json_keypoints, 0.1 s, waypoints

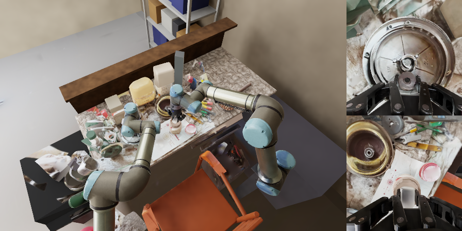R 605 -150 138, 0 0 -100, -90 -44 0, 34. L 714 100 32, 0 -1 -100, 81 -59 0, 43. Camera 33 256 1267, 45 -30 -84, -56 -83 0
{"right": {"points": [605.3, -149.9, 258.2, 629.2, -137.9, 138.2, 580.8, -161.5, 138.2]}, "left": {"points": [714.3, 100.2, 152.5, 739.5, 81.2, 32.5, 688.8, 118.0, 32.4]}}

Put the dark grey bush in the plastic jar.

{"right": {"points": [605.0, -150.1, 259.3, 635.9, -134.8, 139.2, 573.6, -164.9, 139.3]}, "left": {"points": [707.4, 86.4, 207.7, 716.4, 78.7, 87.8, 698.5, 91.7, 87.6]}}
